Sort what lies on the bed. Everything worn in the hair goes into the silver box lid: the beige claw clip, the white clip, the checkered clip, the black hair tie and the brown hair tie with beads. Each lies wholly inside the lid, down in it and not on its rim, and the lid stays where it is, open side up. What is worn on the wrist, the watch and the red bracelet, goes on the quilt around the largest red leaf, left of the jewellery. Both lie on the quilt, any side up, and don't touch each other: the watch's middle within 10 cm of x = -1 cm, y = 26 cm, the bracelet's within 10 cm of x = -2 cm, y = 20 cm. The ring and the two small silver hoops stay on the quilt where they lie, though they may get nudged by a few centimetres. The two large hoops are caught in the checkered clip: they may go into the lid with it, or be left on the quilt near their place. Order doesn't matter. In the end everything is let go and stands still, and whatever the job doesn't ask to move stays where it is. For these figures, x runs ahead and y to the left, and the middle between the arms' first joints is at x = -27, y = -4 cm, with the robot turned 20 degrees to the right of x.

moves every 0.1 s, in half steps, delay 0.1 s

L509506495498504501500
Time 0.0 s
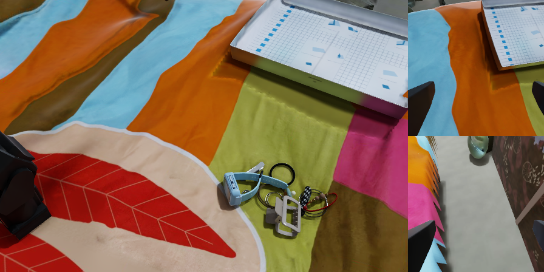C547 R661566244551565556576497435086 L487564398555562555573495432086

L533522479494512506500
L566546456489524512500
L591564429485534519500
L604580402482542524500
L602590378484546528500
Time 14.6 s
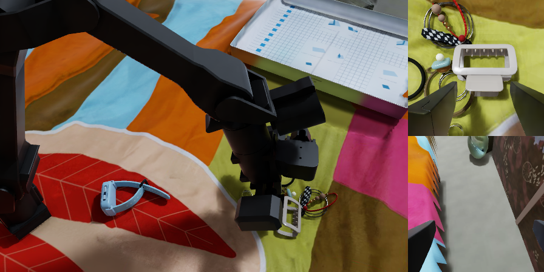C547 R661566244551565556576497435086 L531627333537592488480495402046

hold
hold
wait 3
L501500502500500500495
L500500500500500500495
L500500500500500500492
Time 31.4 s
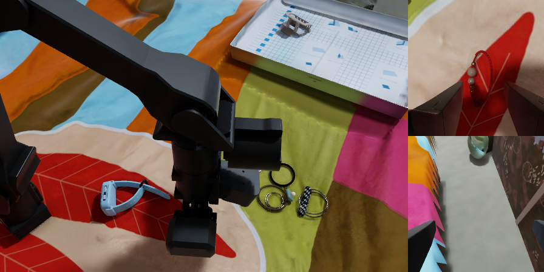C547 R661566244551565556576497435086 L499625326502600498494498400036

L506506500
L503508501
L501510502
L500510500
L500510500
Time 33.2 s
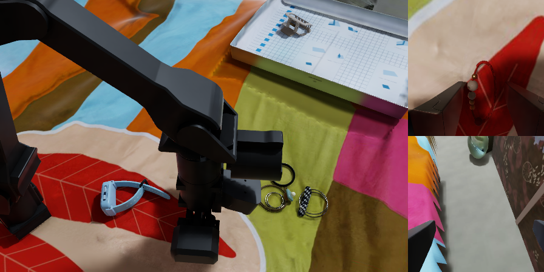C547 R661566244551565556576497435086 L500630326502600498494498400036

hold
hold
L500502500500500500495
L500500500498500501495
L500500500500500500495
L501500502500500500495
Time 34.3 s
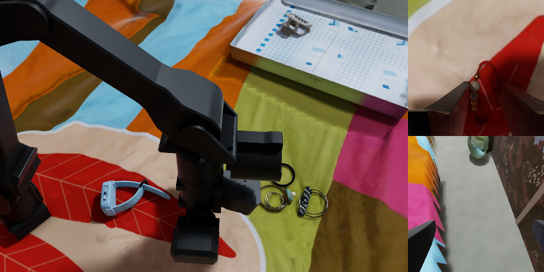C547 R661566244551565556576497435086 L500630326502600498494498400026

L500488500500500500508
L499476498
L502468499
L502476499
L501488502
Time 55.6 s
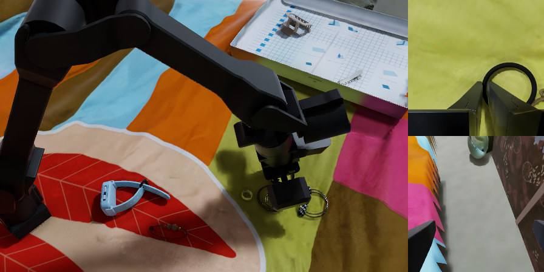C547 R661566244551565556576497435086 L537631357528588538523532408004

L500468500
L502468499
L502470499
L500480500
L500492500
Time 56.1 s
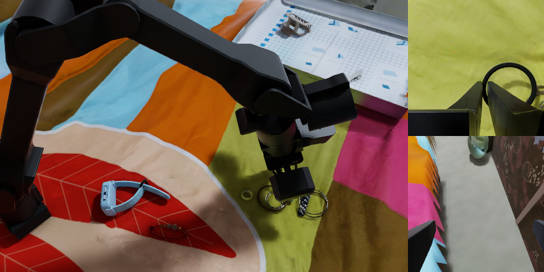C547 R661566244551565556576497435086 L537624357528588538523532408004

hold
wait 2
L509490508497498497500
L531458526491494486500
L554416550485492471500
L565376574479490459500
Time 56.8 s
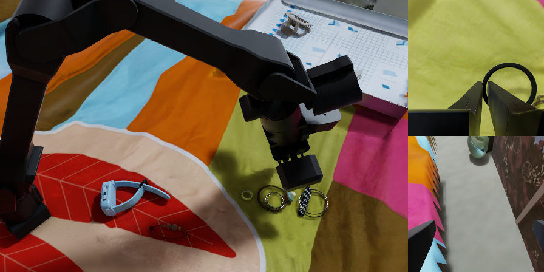C547 R661566244551565556576497435086 L541618361532588535527527408004

L562348590479490452500
L549334596483492451500
L530340589490494455500
L511364574494496462500
L502414546497500476500
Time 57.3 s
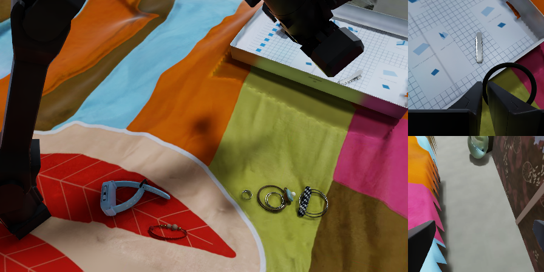C547 R661566244551565556576497435086 L554583383562574527540500409004

L499464517499500490500
L500494500
hold
hold
hold
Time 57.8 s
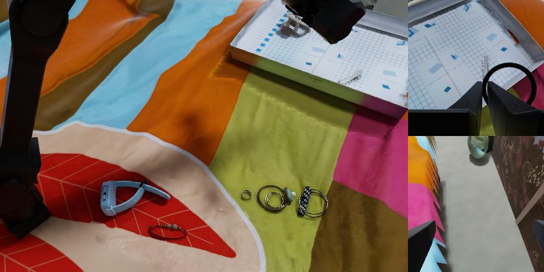C547 R661566244551565556576497435086 L554576386567569526540496408004

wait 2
L509514510499500503500
L526552536497496509500
L541600565494492514500
L544632579493490517500
L535630573493490517500
L521592548495492510500
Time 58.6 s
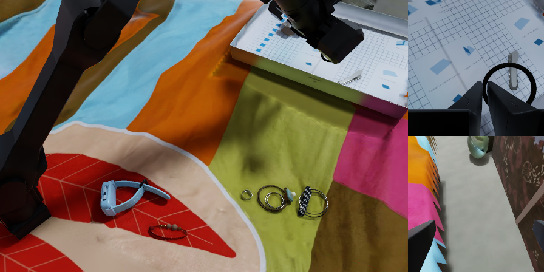C547 R661566244551565556576497435086 L562600400557578527546496412004

L507540521497496505500
L503508503
hold
hold
hold
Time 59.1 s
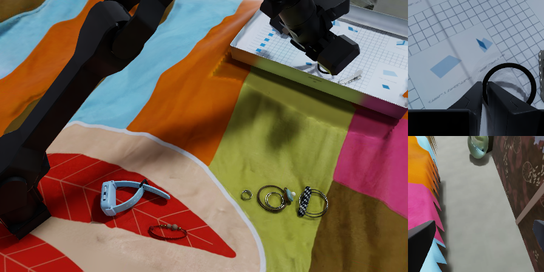C547 R661566244551565556576497435086 L563604403555579527548496412004

hold
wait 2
L497498499500500500520
L496496499500500500520
L497498499500500500512
hold
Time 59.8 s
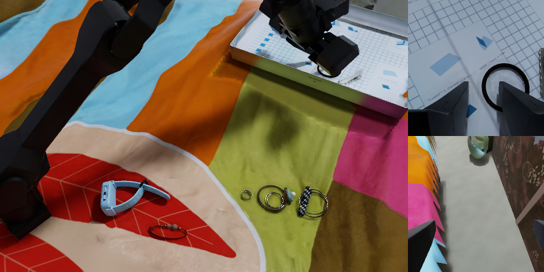C547 R661566244551565556576497435086 L562604402555579526548496412026

hold
hold
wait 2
L494490487
L483464459500506500500
L466442425499512503500
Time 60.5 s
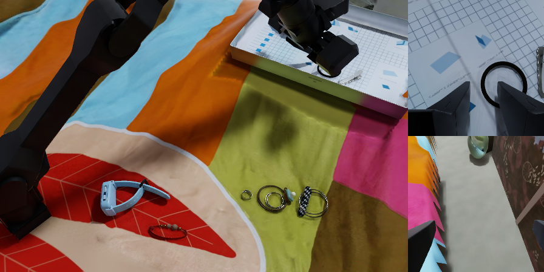C547 R661566244551565556576497435086 L561603401555579526547497412024

L452426408499514503500
L448436414499512503500
L461462443500508500500
L482486476
L496500495
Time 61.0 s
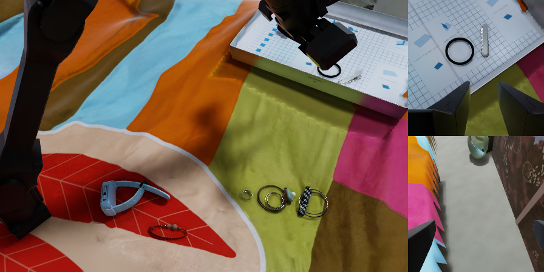C547 R661566244551565556576497435086 L552588383557580521539496408024

hold
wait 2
L500510492499502504500
L496538468499506511500
L488574435500512521500
L474606410501518529500
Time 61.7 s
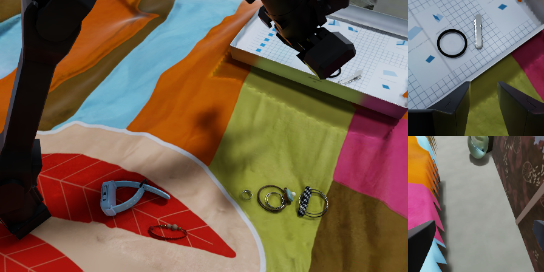C547 R661566244551565556576497435086 L550595377552583519536498407024

L459618396502522533500
L442620390503524535500
L430616398504524534500
L428600411505522530500
L436576436505518523500
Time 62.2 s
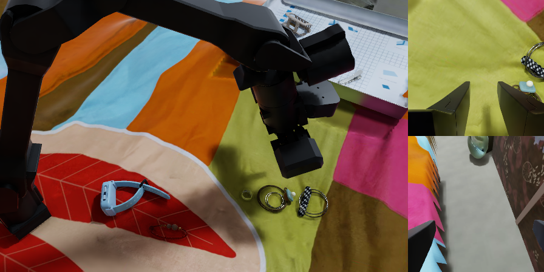C547 R661566244551565556576497435086 L537619354531594513517508402024

L458544461505512515500
L481518487502506506500
L497502499
hold
hold
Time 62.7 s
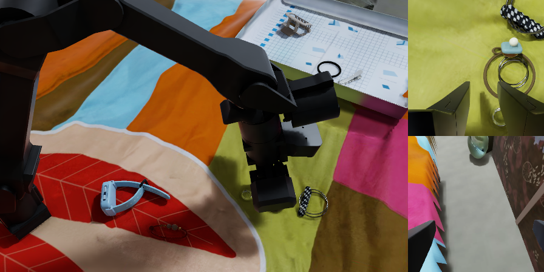C547 R661566244551565556576497435086 L530627348524596513509511401024

hold
L501506497501500496495
L502510499501500491495
L499512498503502489495
L500512500503502491500
L500508500502502493500
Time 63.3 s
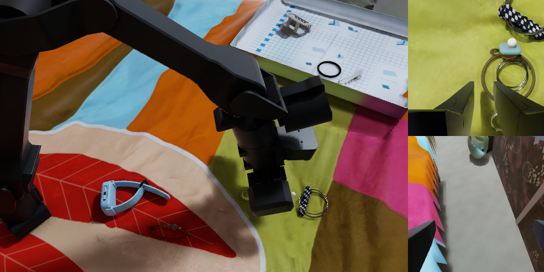C547 R661566244551565556576497435086 L530629347531594514509512401017

L503506501
L500508500
L503510501
L503510501
L503510501
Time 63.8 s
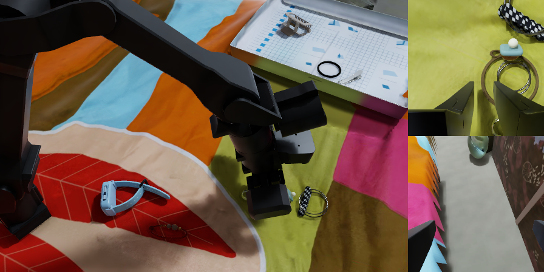C547 R661566244551565556576497435086 L531631347532594514508512401017

L503508501
L503510501
L503508501
L504510501
L503510501
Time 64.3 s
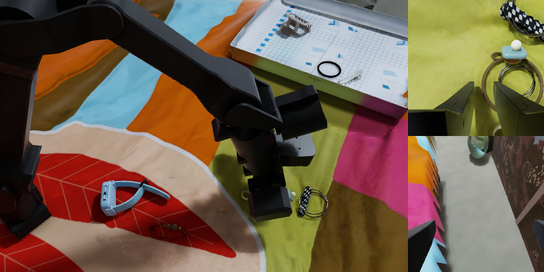C547 R661566244551565556576497435086 L531633348532593514508512401017

L501504502
hold
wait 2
L500502500501500502495
L500502500501498502495
L500500500500500500495
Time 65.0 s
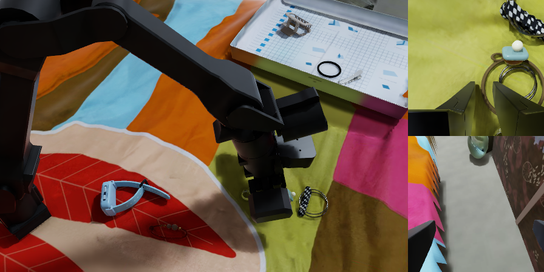C547 R661566244551565556576497435086 L532634348532594514508512401012

L500502500500500500495
L500500500500500500495
L500500500500500500496
hold
hold
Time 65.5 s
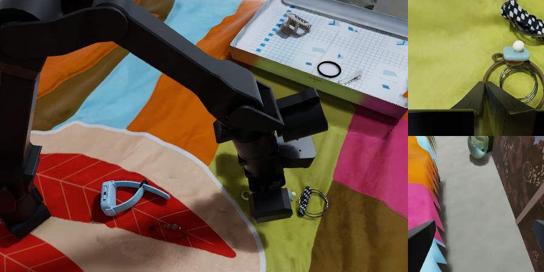C547 R661566244551565556576497435086 L532634348532594514508512401001

hold
L500488500500500500507
L500476500
L502468499
L502468499
L502468499
L501470502
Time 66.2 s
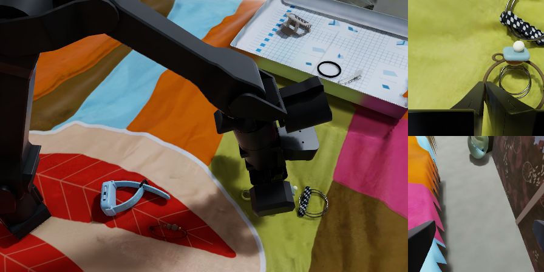C547 R661566244551565556576497435086 L532628348532594514508512401001

L501482502
L502492499
hold
hold
L507490510499498496500
L525464534497490490500
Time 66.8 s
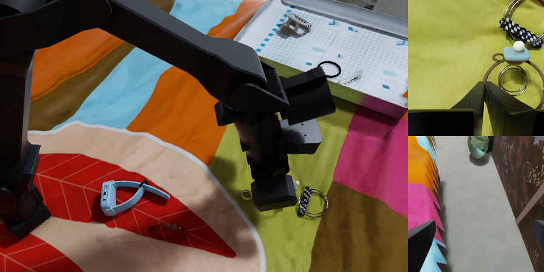C547 R661566244551565556576497435086 L532625348532594514509512401001

L546426567495480483500
L556392598493474477500
L550372620494470473500
L535362632495468470500
L516362631495470470500
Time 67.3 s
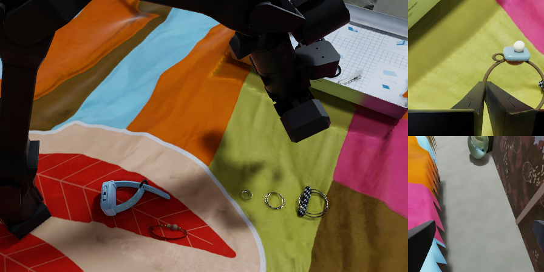C547 R661566244551565556576497435086 L544600373546586519532504405001

L501376615497474471500
L490400589500480479500
L490438554500486487500
L496474522500494494500
L501496504
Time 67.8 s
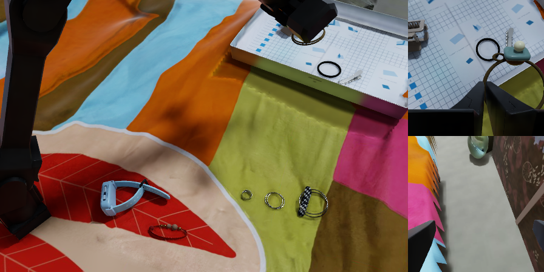C547 R661566244551565556576497435086 L544580392556579527547497412001

hold
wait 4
L506510513499498503500
L521542541497494505500
L534576575495490506500
L534604596496488508500
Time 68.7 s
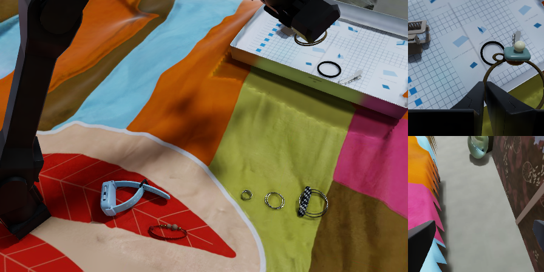C547 R661566244551565556576497435086 L548588399553581527550497414001

L526600590496488508500
L517570560497492505500
L508528525
L502504506
hold
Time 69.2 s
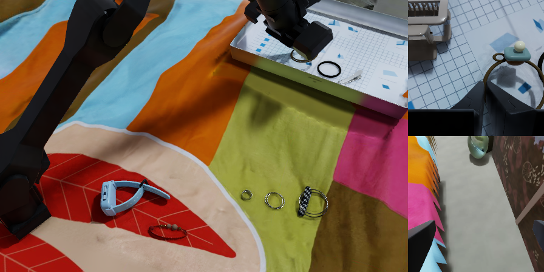C547 R661566244551565556576497435086 L551603412547583528556497417001

hold
hold
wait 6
L499498498500500500524
L497496499500500500524
L499496498500500500514
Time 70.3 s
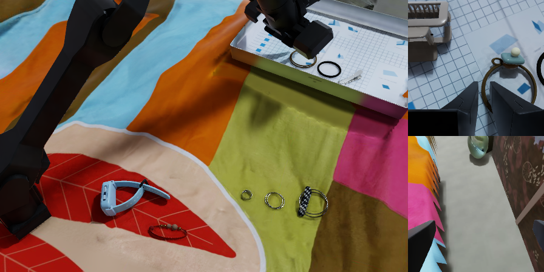C547 R661566244551565556576497435086 L551603412548583529556497417019

L500498500
hold
hold
hold
L499480471495496497500
L495434411481486493500
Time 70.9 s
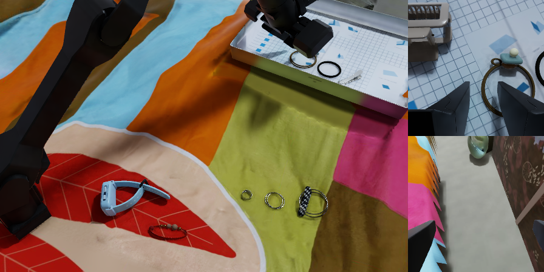C547 R661566244551565556576497435086 L551602411548583528556496417024

L486402362470478491500
L481414378474482491500
L486458443488492495500
L495496491
L499504503
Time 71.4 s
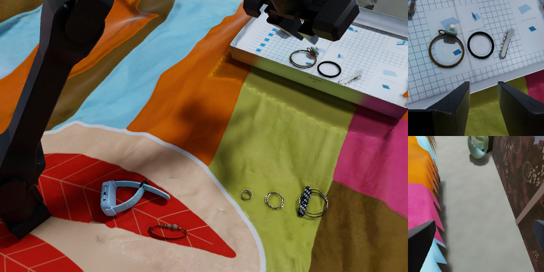C547 R661566244551565556576497435086 L549585389550584521565481426024

hold
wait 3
L504506492498498501500
L510526472495492504500
L519552440492488507500
L521576412488482510500
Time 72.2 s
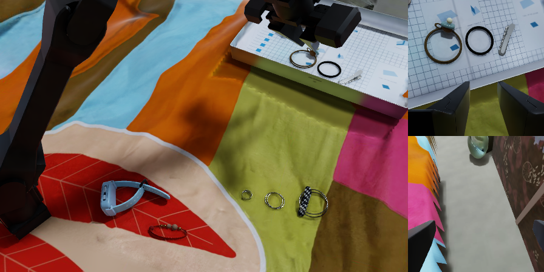C547 R661566244551565556576497435086 L550589386547586521567481428024

L518594390487480512500
L508602380490476514500
L496604373492474513500
L484602377495474512500
L477592388499478509500
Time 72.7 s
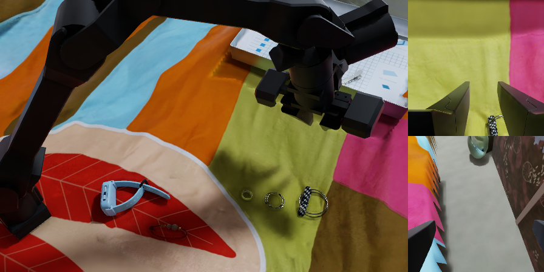C547 R661566244551565556576497435086 L552612356534591523581484444024

L471576408500480506500
L472556431501484504500
L481534460501490502500
L491514486
L497502499
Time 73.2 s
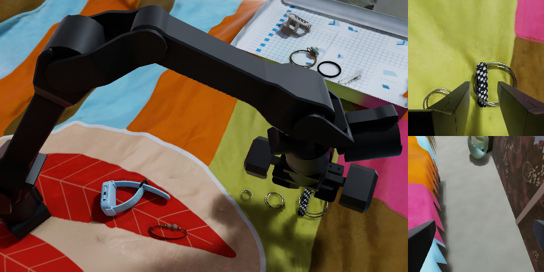C547 R661566244551565556576497435086 L546626338527592528588487455024

hold
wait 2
L503506501
L503510501
L503512503
L503510503
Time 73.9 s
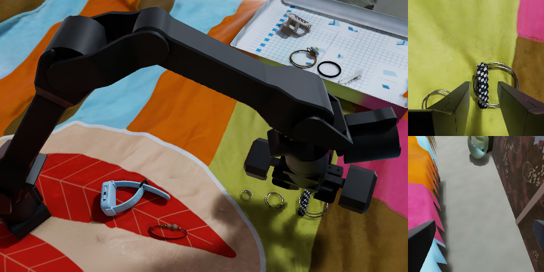C547 R661566244551565556576497435086 L547627338527592528588487455024

L503512503499500498500
L503510503
L503510501
L502508499
L503510501
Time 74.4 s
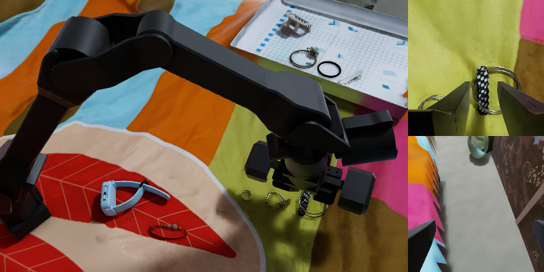C547 R661566244551565556576497435086 L547629339528592528588486455024

L503510501
L501510502
L501510504
L503510503499500498500
L503506501
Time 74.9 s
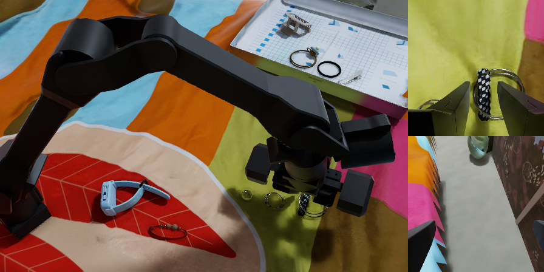C547 R661566244551565556576497435086 L548631340528592527588486455024

hold
hold
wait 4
L500500500500500500495
L500502500500500500495
L500500500500500500494
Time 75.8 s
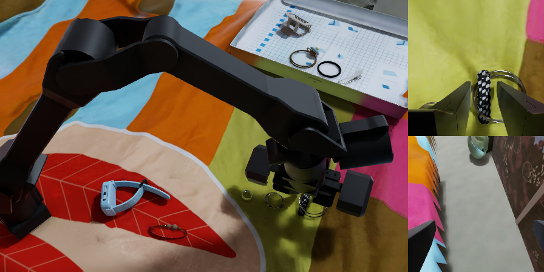C547 R661566244551565556576497435086 L548632340529592527588485455019

L498500501500500500494
L500502500500500500494
L500500500500500500495
L500502500500500500495
L500500500500500500495
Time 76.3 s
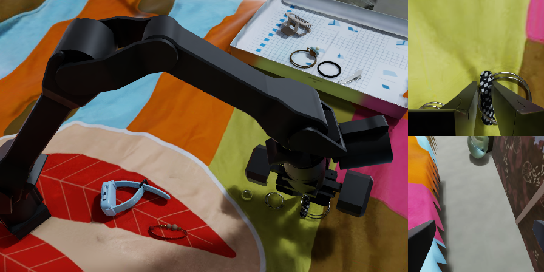C547 R661566244551565556576497435086 L548632340529592527588485455011

L500500500500500500495
L500500500500500500495
L500500500500500500495
L500500500500500500495
L500488500500500500507
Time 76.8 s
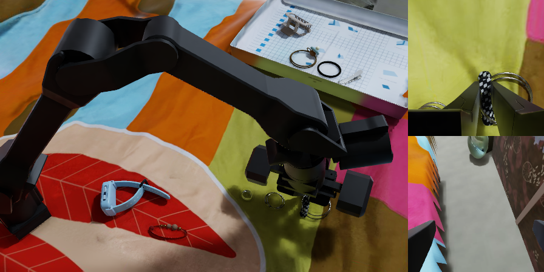C547 R661566244551565556576497435086 L548632340529592527588485455008

L500476500
L500468500
L500466500
L502468499
L502472499
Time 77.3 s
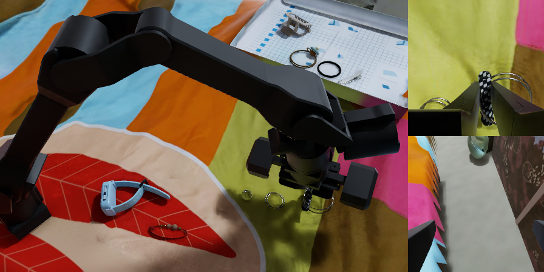C547 R661566244551565556576497435086 L548626340529592527588486455008

L500486500
L500494500
hold
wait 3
L502492508
L510476532499504498500
